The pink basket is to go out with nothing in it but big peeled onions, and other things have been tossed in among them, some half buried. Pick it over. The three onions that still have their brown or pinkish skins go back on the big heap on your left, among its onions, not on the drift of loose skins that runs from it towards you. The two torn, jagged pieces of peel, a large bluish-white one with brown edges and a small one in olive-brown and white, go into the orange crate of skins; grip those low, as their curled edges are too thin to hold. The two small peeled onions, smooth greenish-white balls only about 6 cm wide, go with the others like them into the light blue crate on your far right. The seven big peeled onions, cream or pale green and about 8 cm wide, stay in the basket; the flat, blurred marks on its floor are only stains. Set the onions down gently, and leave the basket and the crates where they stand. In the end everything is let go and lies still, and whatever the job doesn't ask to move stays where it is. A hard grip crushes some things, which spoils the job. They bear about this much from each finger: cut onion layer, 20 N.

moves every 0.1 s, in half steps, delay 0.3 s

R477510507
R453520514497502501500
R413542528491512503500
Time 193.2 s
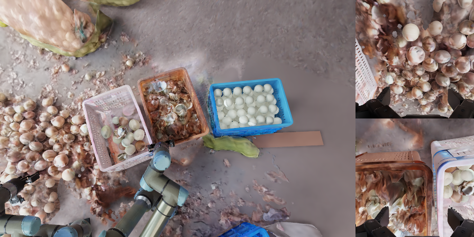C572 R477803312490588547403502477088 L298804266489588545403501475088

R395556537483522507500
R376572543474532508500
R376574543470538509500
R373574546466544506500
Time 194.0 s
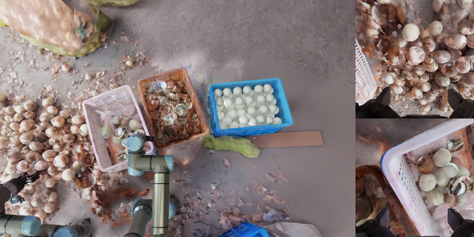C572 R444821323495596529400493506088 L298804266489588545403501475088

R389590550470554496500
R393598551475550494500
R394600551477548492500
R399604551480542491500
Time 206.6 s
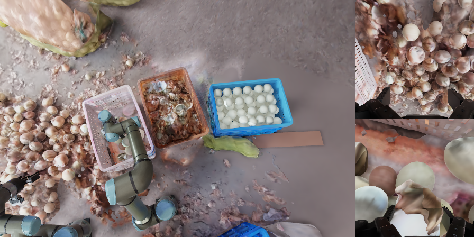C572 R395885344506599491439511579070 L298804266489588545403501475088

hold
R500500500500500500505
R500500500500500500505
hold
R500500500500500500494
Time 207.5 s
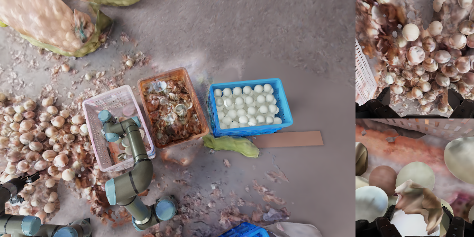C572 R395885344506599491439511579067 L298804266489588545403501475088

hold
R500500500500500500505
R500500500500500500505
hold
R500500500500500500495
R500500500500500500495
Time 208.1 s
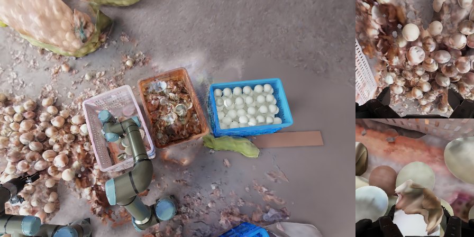C572 R395885344506599491439511579065 L298804266489588545403501475088

R500500500500500500495
hold
hold
R500500500500500500505
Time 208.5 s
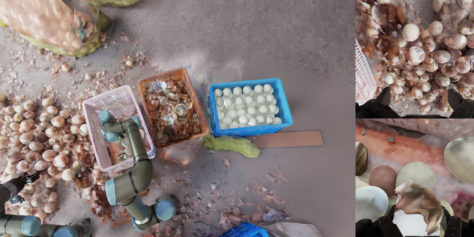C572 R395885344506599491439511579063 L298804266489588545403501475088

R500500500500500500505
hold
R500500500500500500495
R500500500500500500494
R500500500500500500494
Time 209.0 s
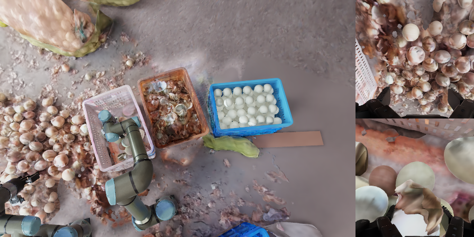C572 R395885344506599491439511579068 L298804266489588545403501475088

hold
hold
hold
R498498499500500500518
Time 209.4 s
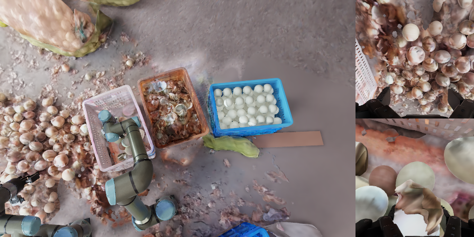C572 R395885344506599491439511579063 L298804266489588545403501475088

R498498499500500500518
R498494499500500500518
R498488499500500500507
R497466503
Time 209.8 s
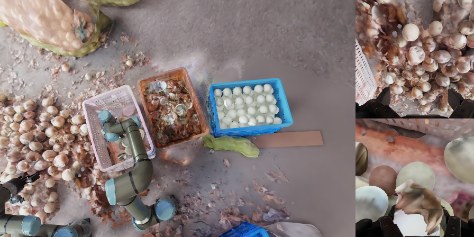C572 R395885344506599491439511579074 L298804266489588545403501475088

R496446505
R500430500499490502500
R506426489501482503500
R514428475502462507500
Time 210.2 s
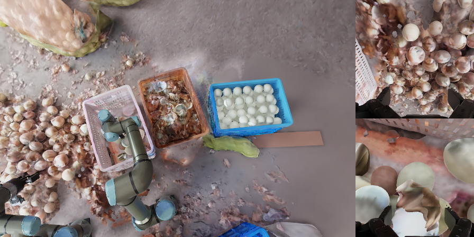C572 R395882345507599491439511579080 L298804266489588545403501475088

R521432467504448508500
R526458458503434509500
R525476458504432508500
R528510454503430509500
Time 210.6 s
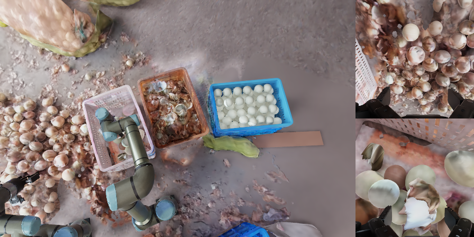C572 R396869342505600493428509569080 L298804266489588545403501475088

R531530451503430509500
R531550451503438509500
R528556454504448508500
R518544470503466505500
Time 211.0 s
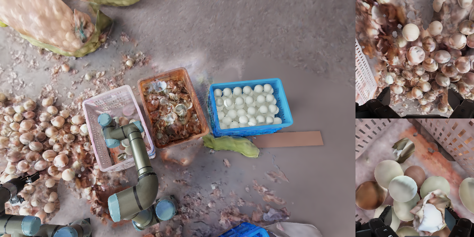C572 R401867335502600496405503532080 L298804266489588545403501475088

R513528481501480503500
R504508493502492501500
R502504494
hold
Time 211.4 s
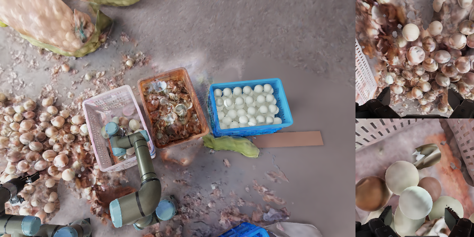C572 R406876328499600498400499503080 L298804266489588545403501475088

hold
hold
hold
R501514498499496502500
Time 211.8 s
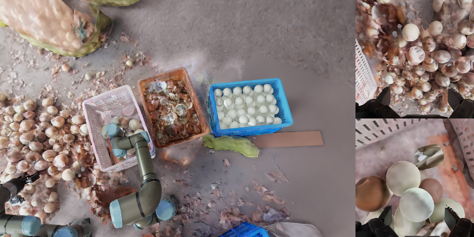C572 R406876327499600499400499500080 L298804266489588545403501475088

R501530498499492504500
R501540498499492504500
R501540498499494504500
R501538498
R501538498
R500534500
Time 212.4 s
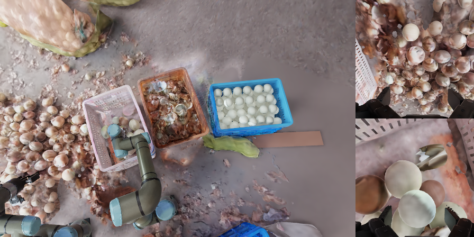C572 R406881327497600499400497496080 L298804266489588545403501475088

R500530500
R500518500
R500508500
R500502500500502500460
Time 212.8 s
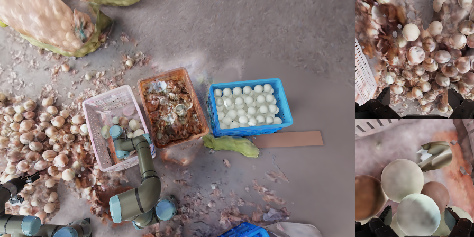C572 R406887327496600498400496495080 L298804266489588545403501475088

R500502500500502500460
R500502500500500500460
R500502500500500500460
R500502500500500500460
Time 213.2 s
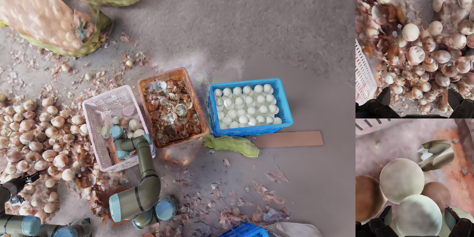C572 R406889327496600498400496496073 L298804266489588545403501475088

R500502500500500500460
R501502498500500500460
hold
R501494498
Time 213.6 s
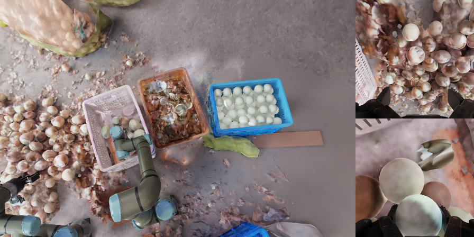C572 R406889327496600499400496496064 L298804266489588545403501475088

R501488498
R502460501
R501434504
R513394504
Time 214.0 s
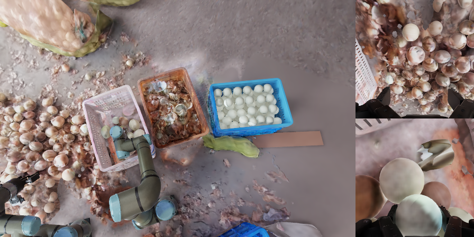C572 R406888326496600499400496496064 L298804266489588545403501475088

R527376502
R547358503
R558360502
R570360504
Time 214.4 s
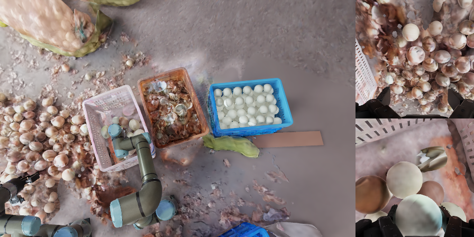C572 R407876326496600498400496496064 L298804266489588545403501475088

R577364504
R586370507
R594376510500502500490
R603386513499508502490
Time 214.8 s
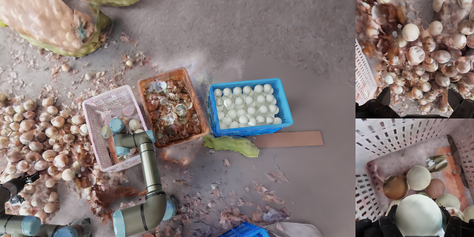C572 R418851327496600498400496496064 L298804266489588545403501475088

R611394514497512501490
R625412518497516503490
R632424521497516503490
R641450526499518504490
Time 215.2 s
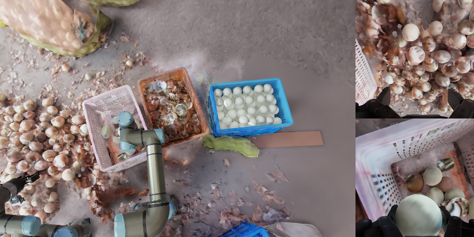C572 R435829328496600498400496498064 L298804266489588545403501475088

R645464527497518503490
R650482531496520505490
R649488533494520504490
R649494534496522505490
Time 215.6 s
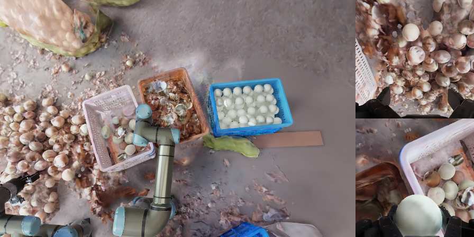C572 R459817332494600496401494509064 L298804266489588545403501475088

R649492534495522503490
R651490533494522504490
R651490535494522504490
R651492533494520504490
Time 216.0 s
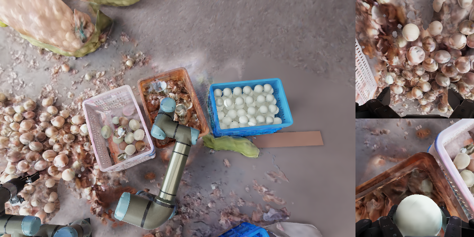C572 R486815338490599494403492521064 L298804266489588545403501475088

R651494535495520503490
R651496533495520503490
R651500533495520503490
R649504533495518503490
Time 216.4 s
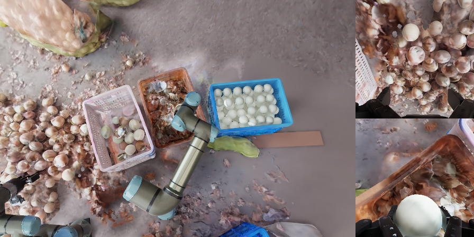C572 R513813344487599492407490534064 L298804266489588545403501475088

R651508533495516503490
R651518533495514503490
R651524533497512503490
R646540531497508501490
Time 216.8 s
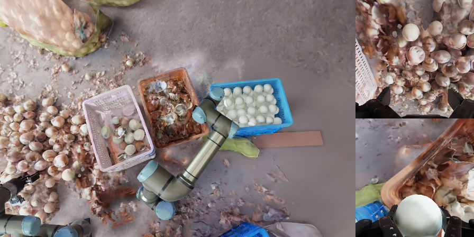C572 R540813350484598491411490545064 L298804266489588545403501475088

R644550531
R628576528
R618592526
R580604518
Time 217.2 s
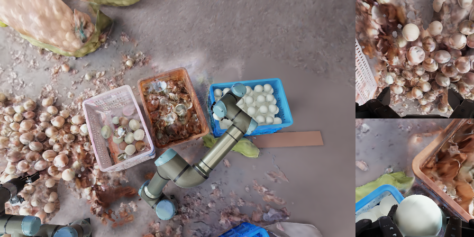C572 R567818356483598490415490551064 L298804266489588545403501475088

R557600513
R524590504
R514578503
R503556499
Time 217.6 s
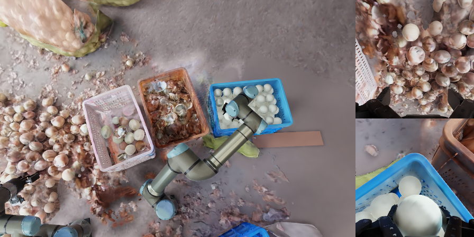C572 R586834360483598490415490551064 L298804266489588545403501475088

R503538499
R501516498
R501506498
hold
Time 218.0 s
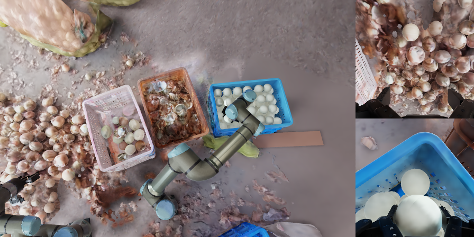C572 R588847360482598490415490551064 L298804266489588545403501475088

hold
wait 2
R502498501500500500516
R502500501500500500516
R502494501500500500516
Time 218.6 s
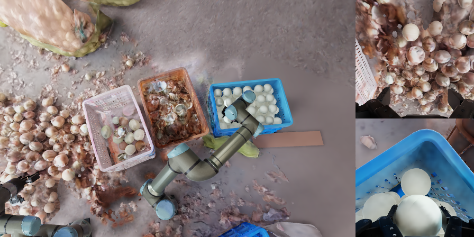C572 R588849360483598490415490551064 L298804266489588545403501475088

R502492501500500500513
R507466504
R512444508
R484420503
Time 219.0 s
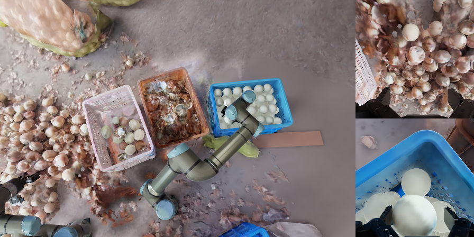C572 R588848360483598490415490551079 L298804266489588545403501475088

R453416497
R404420489500504500508
R384426489503506499508
R362438484503508497508
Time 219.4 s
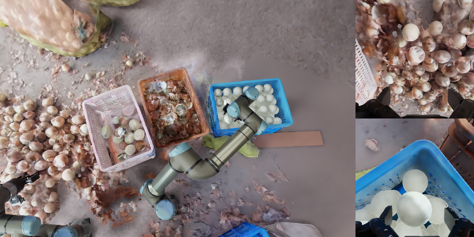C572 R587838361483598490415490552079 L298804266489588545403501475088

R361446486503506497500
R356456484501508496500
R355462486501508496500
R353470485503510497500
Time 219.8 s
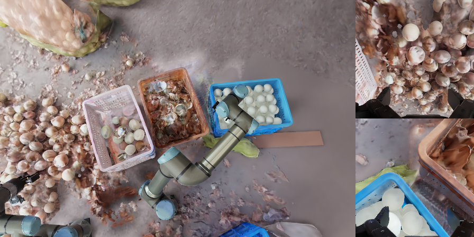C572 R567825358484598491417491554087 L298804266489588545403501475088

R353474485503510497500
R353482485503510497500
R351486485503510497500
R351494485503510497500
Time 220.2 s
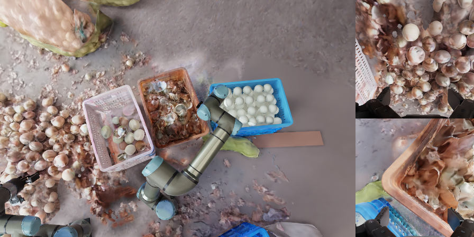C572 R538818355485599494420492560087 L298804266489588545403501475088

R351496485503510497500
R351500485503510497500
R351504485505512497500
R350510482505512497500
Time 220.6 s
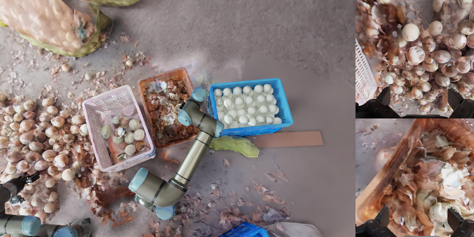C572 R515817352487599496423493564087 L298804266489588545403501475088

R350514482505510497500
R353518481505510497500
R353520481505510497500
R353524479507510498500
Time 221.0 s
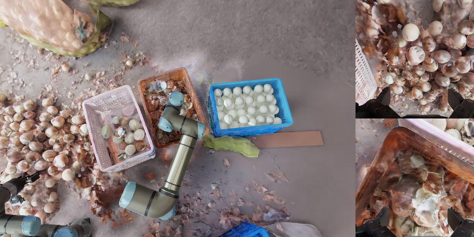C572 R488818349489599499428493569087 L298804266489588545403501475088

R354528477507510498500
R358536476506508500500
R360540477504508499500
R364550478504508499500
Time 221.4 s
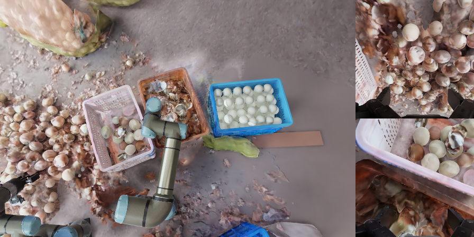C572 R461822346491600504432491573087 L298804266489588545403501475088

R365558481504508499500
R372576485504506499500
R375584488
R382594493502502501500
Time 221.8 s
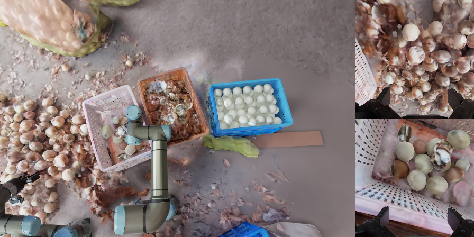C572 R436829342492599508436489576087 L298804266489588545403501475088

R387598496
R396606501
R400608503
R423602504
